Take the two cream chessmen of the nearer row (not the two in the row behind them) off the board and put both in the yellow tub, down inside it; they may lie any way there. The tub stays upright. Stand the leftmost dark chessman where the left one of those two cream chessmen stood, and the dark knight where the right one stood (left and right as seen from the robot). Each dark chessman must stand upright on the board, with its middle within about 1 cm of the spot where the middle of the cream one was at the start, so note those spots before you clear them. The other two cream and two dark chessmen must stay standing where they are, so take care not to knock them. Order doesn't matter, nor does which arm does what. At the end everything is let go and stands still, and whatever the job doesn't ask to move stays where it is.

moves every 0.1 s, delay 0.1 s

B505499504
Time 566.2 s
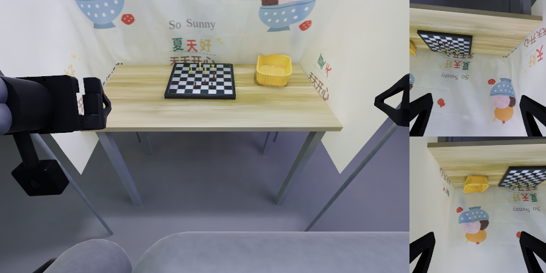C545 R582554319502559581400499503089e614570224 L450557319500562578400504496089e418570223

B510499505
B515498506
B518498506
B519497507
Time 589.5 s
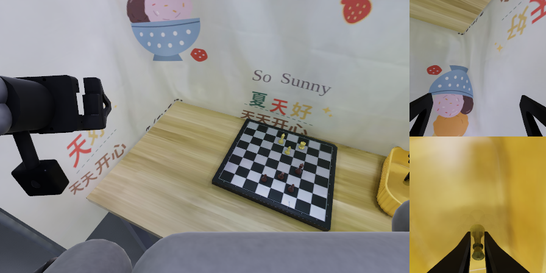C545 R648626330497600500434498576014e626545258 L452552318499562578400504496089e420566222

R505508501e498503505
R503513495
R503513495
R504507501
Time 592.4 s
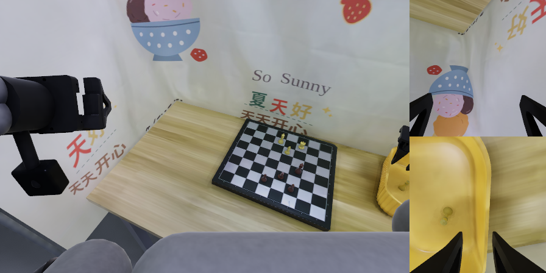C545 R636614336500600499422501563031e626544258 L452552318499562578400504496089e420566222

R462499513500494501500
R477500507500496501500
R477502505499496500500
R469504508499495500500
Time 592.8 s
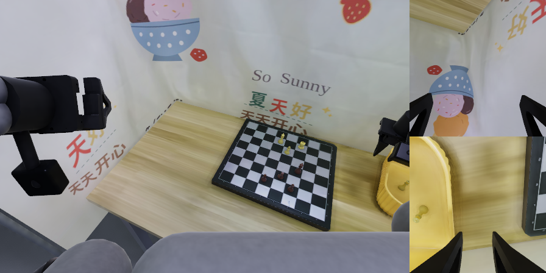C545 R625612341501600501419500558031e625538262 L452552318499562578400504496089e420566222

R462502510499493500500
R477500507499496500500
R476502506499496500500
R469504508499496501500
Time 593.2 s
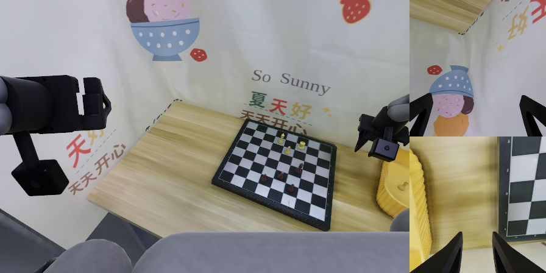C545 R614612345501600501415500553031e623532268 L452552318499562578400504496089e420566222

R463501511499494501500
R477501506499496500500
R476503505499496500500
R469503508499496500500
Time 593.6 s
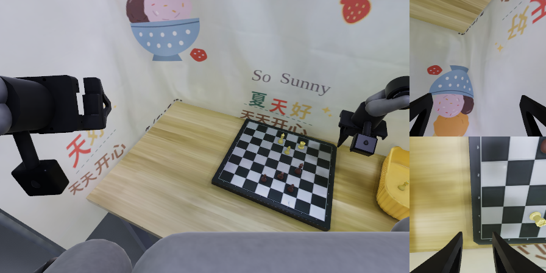C545 R603612350501600501412500548031e619527274 L452552318499562578400504496089e420566222

R463503509498494500500
R476502506499496500500e491498513
R478504505499496500500e491499513
R472504508499496501500
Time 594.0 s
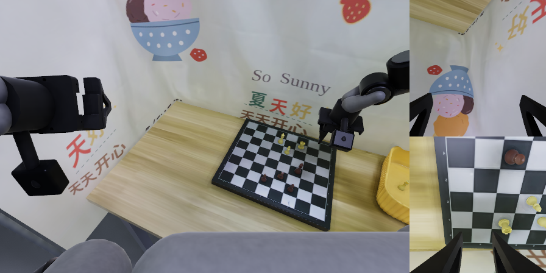C545 R591612353501600501409500541031e614524281 L452552318499562578400504496089e420566222

R468503510499495500500
R477502507499497500500
R483506505
R484508505
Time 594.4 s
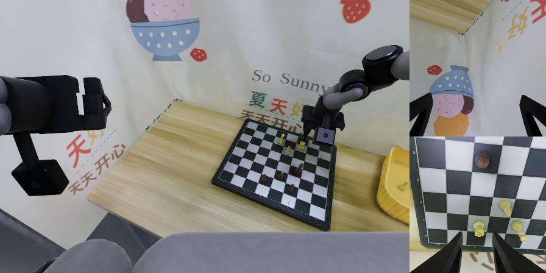C545 R581613357501600500407500537031e609523287 L452552318499562578400504496089e420566222

R484507504
R488505503e489494510
R490504502e490493508
R493503501
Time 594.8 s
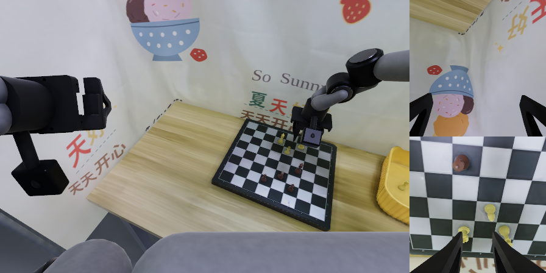C545 R575616359500600500407500537031e605523291 L452552318499562578400504496089e420566222

R493501503
R493502502
R492501503
R493503501
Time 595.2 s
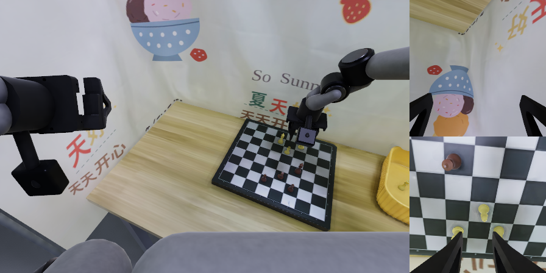C545 R573616360501600500407501536031e603522293 L452552318499562578400504496089e420566222

R496502501
R498501500
hold
hold
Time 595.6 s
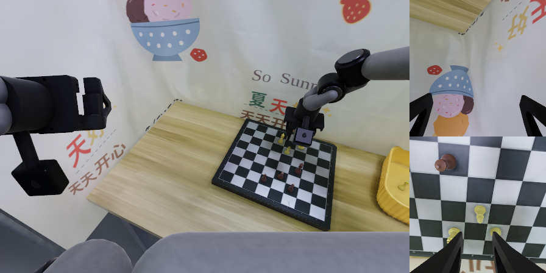C545 R572617360501600500407501537031e602522294 L452552318499562578400504496089e420566222

hold
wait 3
R500509500
R499517501
R500520500
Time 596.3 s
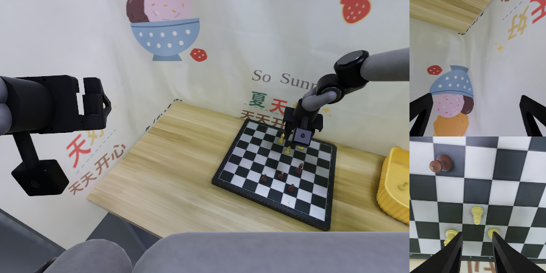C545 R571619361499600500407500537031e602523294 L452552318499562578400504496089e420566222

R501516500
R501510502
R501508502
R500507502
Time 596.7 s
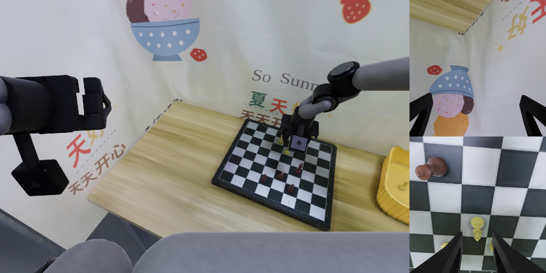C545 R571624361499600499407500537031e601527296 L452552318499562578400504496089e420566222

R501508501
R501508501
R501508501
R501505501
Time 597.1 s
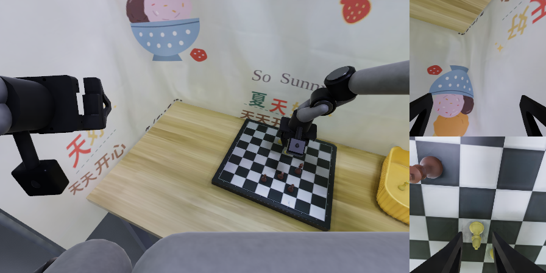C545 R571628361500600499407500537031e601528297 L452552318499562578400504496089e420566222

Re496496502
R501499501e497495502
R503499500
R503497502
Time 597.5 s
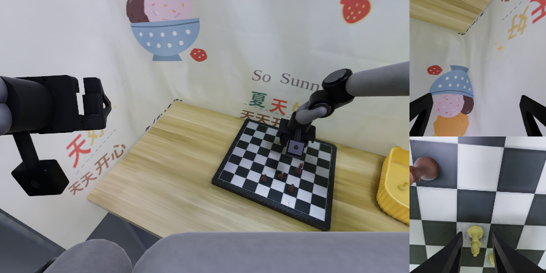C545 R571629361499600499407500537031e600529298 L452552318499562578400504496089e420566222

R502499501
R502499500
R502499500
hold
hold
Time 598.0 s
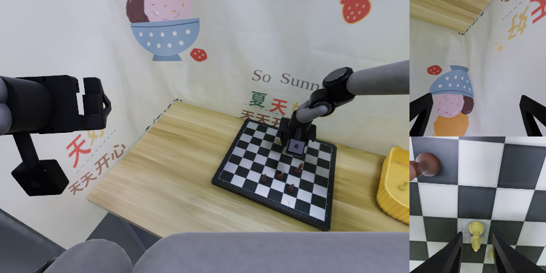C545 R571628362500600500407500537031e600528298 L452552318499562578400504496089e420566222

R500501500500500500469
R500500500500500500469
R500500500500500500483
R500500500500500500489
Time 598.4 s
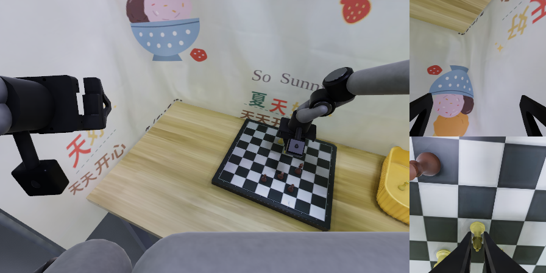C545 R571628362500600500407500537012e600528298 L452552318499562578400504496089e420566222

R500500500500500500489
R500500500500500500489
R500476500
R500452500
R499459504
R501482505
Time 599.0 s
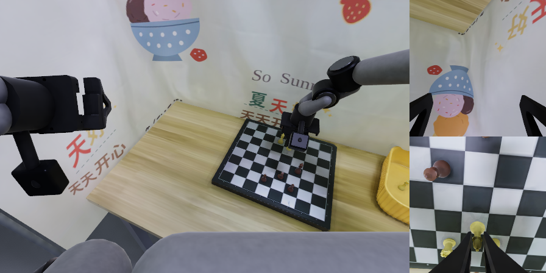C545 R571618361501600499407501536012e600523296 L452552318499562578400504496089e420566222

R501502497
R500505495
R500503497
R500502498
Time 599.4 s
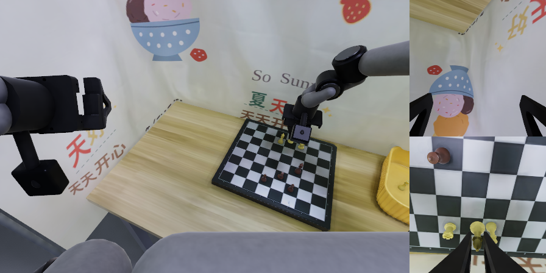C545 R571616362501600501407500537012e600521295 L452552318499562578400504496089e420566222

R500501498
hold
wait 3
R509491495500503500490
R518483490500507500490
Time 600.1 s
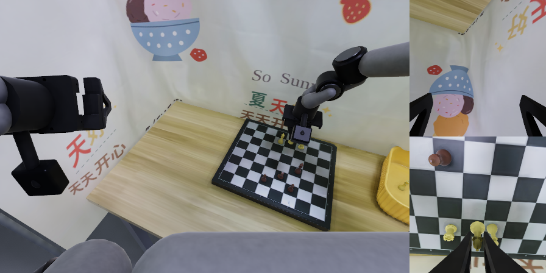C545 R571616361500600500407501537012e601521294 L452552318499562578400504496089e420566222

R528482489502508500490
R530485490503507500490
R532491487502506500490
R519494494501504500490
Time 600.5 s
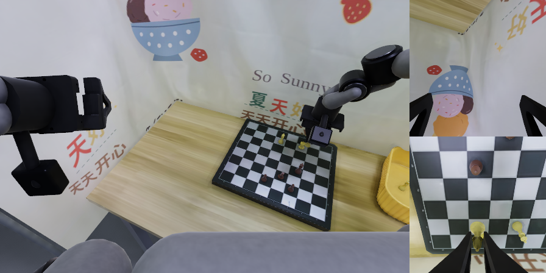C545 R582612354500600499411501546012e609518286 L452552318499562578400504496089e420566222

R519494495502504500490
R527495490502504499490e519508476
R533496486501506499490e523513470
R518497492501504500490
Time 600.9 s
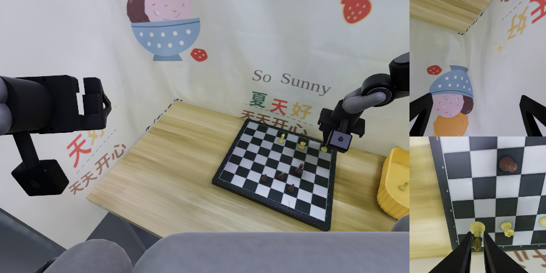C545 R592611349501600499414501552012e615520278 L452552318499562578400504496089e420566222

R518495493502503501490
R526495489502504500490
R532496487502506500490
R516495495502503501490
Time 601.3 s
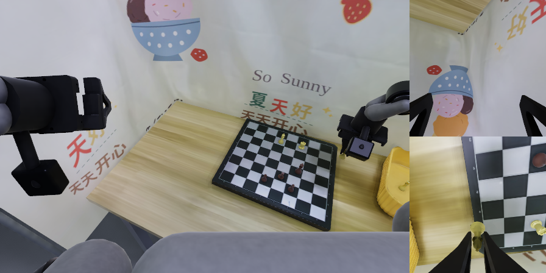C545 R603612342501600498418502557012e621524269 L452552318499562578400504496089e420566222

R515491498503503501490
R526492492502504499490
R530492491503505500490
R520488500504503499490
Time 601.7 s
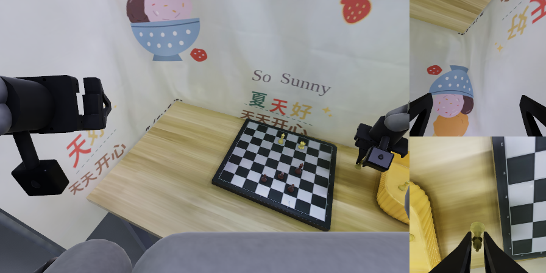C545 R611614336498600496421501562012e624524263 L452552318499562578400504496089e420566222

R525489498503503497490
R529494490502504499490
R536497484501506499490
R524494494501504498490
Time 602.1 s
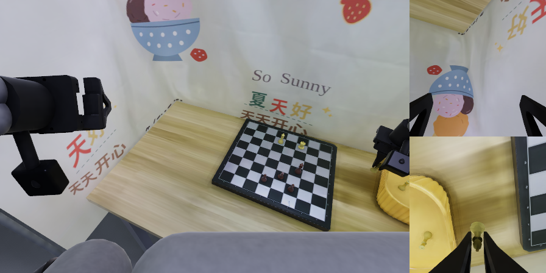C545 R620613331498600499425499566012e621516262 L452552318499562578400504496089e420566222

R523495495501503498490
R529500490502504499490
R537504484501506498490
R522500492501503498490
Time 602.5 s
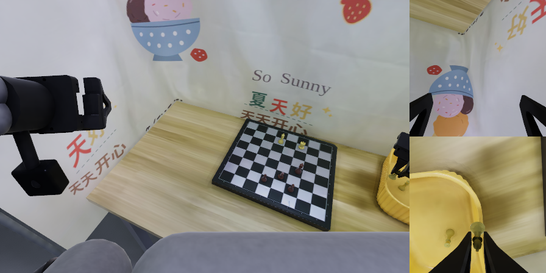C545 R630614327498600499429500571012e620513261 L452552318499562578400504496089e420566222

R518507495501503499490
R522517493501505499490
R525523488500506499490
R513518492500504500490
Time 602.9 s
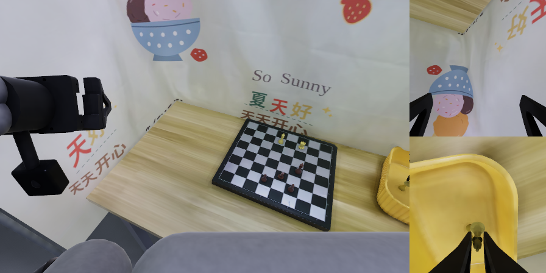C545 R639617323501600499433501574012e621514261 L452552318499562578400504496089e420566222

R507516498
R505516502
R504516502
R503514502
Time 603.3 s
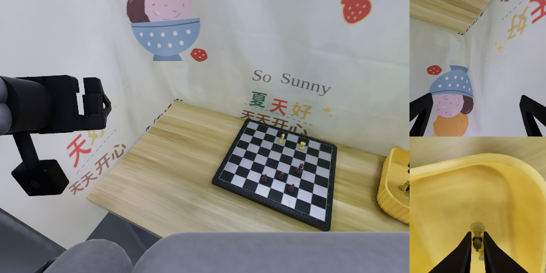C545 R641625321500600498435502576012e622519262 L452552318499562578400504496089e420566222

R504509503
R505507503
R504506503
R504506504
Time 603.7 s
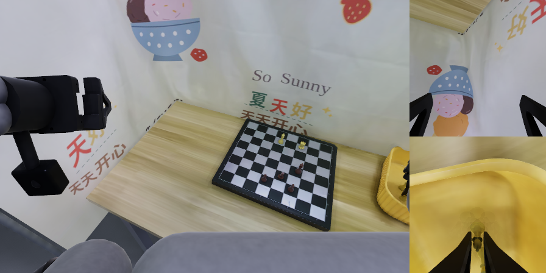C545 R641629320500600498435502576012e623523262 L452552318499562578400504496089e420566222

R504506504
R504506503
R504504502
R504501503
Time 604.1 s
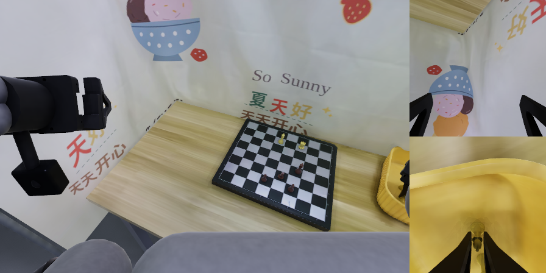C545 R641632320500600498435501576012e624525262 L452552318499562578400504496089e420566222

R505498504
R504498504
R504498503
R504498503
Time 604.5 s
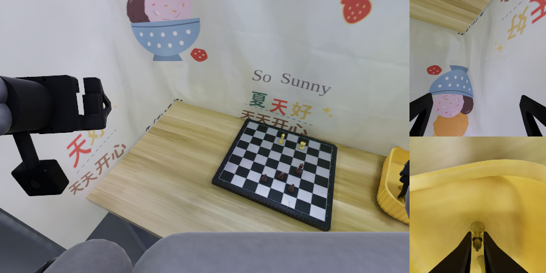C545 R641632320500600498435501576012e624526262 L452552318499562578400504496089e420566222

R503498503
R502498502
R501499501
hold
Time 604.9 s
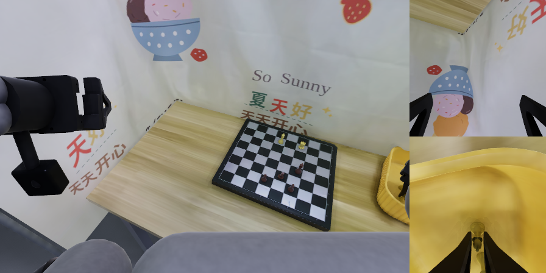C545 R642632321500600499435501576012e624526262 L452552318499562578400504496089e420566222

hold
R500500500500500500521
R500499500500500500521
R500485500500496500516
R500471500500493500500
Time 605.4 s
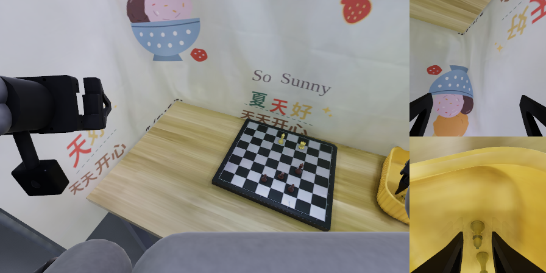C545 R642632321500600500435500576030e624524262 L452552318499562578400504496089e420566222

R492457503500491500500
R480452506500491500500
R470467506500492500500
R467483505500494500500
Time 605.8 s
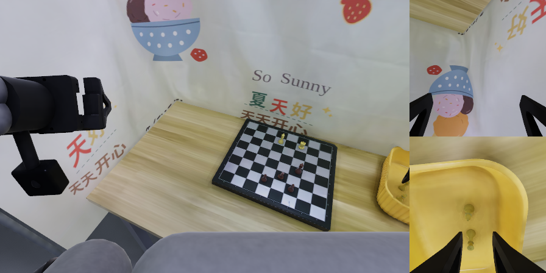C545 R637617323500600501426500568031e620514262 L452552318499562578400504496089e420566222

R465493503499495500500
R479497500499497500500
R480497503500497499500
R473497506500496499500
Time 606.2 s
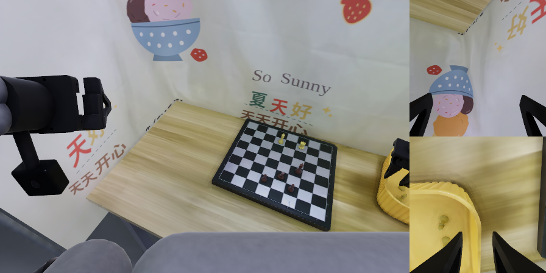C545 R625614324499600500422499563031e619510261 L452552318499562578400504496089e420566222

R461496507500494500500
R478498505500496500500
R478498504500496500500
R471499505499496499500
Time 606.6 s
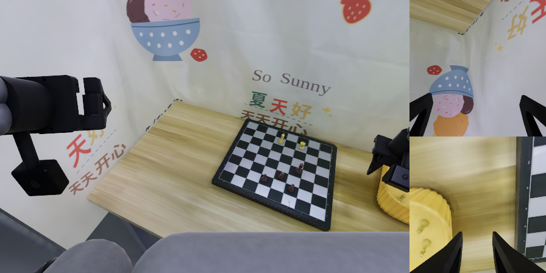C545 R614613326500600500418500558031e618509261 L452552318499562578400504496089e420566222

R461500505499494501500
R475502502499496501500
R477504500499497501500
R469502503499496500500
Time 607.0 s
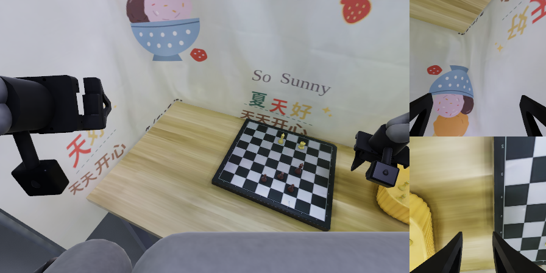C545 R604613329501600500415501552031e619511262 L452552318499562578400504496089e420566222

R460501504499494501500
R475503501499497501500
R476504500499497501500
R469502502499495500500
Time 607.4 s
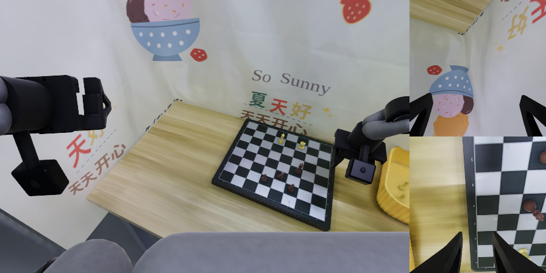C545 R592612331501600501412501547031e621517263 L452552318499562578400504496089e420566222

R460502503499494502500
R475506498498497502500
R476511494497498502500
R469507499498496500500
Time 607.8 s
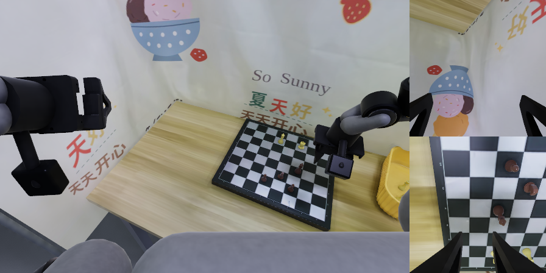C545 R580612334500600502409499542031e624529264 L452552318499562578400504496089e420566222

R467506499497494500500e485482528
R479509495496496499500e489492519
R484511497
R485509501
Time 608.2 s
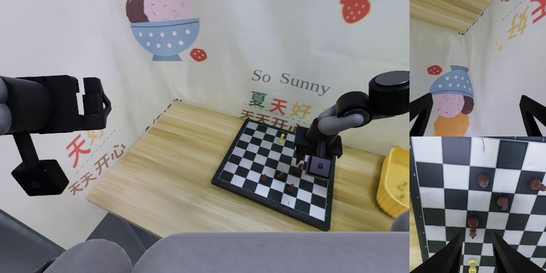C545 R569613335500600501407500537031e620525272 L452552318499562578400504496089e420566222

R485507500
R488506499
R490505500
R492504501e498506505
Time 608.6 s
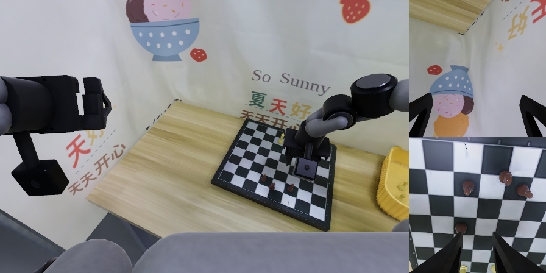C545 R563615335500600500407500537031e617524277 L452552318499562578400504496089e420566222

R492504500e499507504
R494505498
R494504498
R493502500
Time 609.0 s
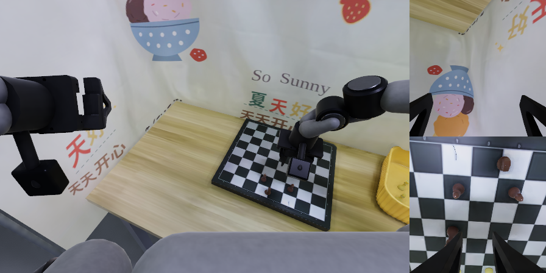C545 R560616336500600500407500537031e616525279 L452552318499562578400504496089e420566222

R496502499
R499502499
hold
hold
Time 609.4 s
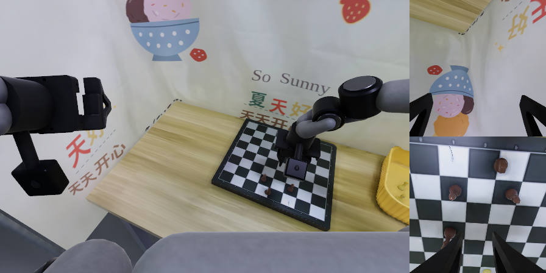C545 R559617336500600500407500537031e615524280 L452552318499562578400504496089e420566222

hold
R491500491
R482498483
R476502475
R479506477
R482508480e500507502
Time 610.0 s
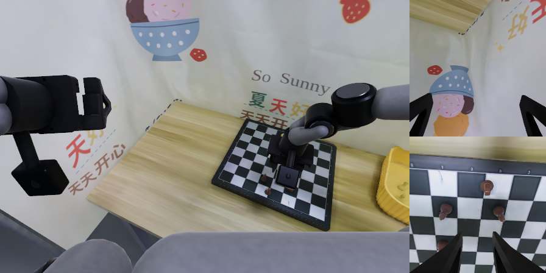C545 R553617330500600501407499538031e615524280 L452552318499562578400504496089e420566222

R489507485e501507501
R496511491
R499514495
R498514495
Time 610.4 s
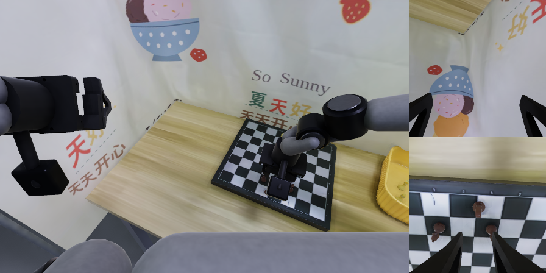C545 R549621326500600500407500538031e614527281 L452552318499562578400504496089e420566222

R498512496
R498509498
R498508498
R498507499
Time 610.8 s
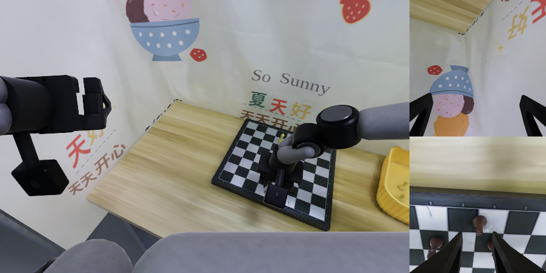C545 R548625324500600499407500537031e613528283 L452552318499562578400504496089e420566222

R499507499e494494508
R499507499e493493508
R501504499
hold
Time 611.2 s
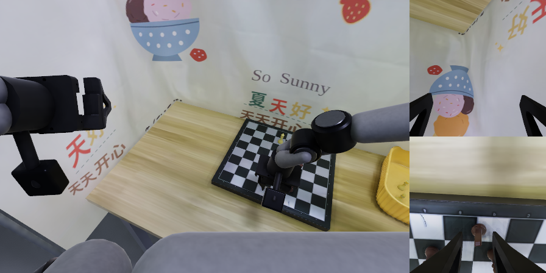C545 R547628324500600499407500537031e612528285 L452552318499562578400504496089e420566222

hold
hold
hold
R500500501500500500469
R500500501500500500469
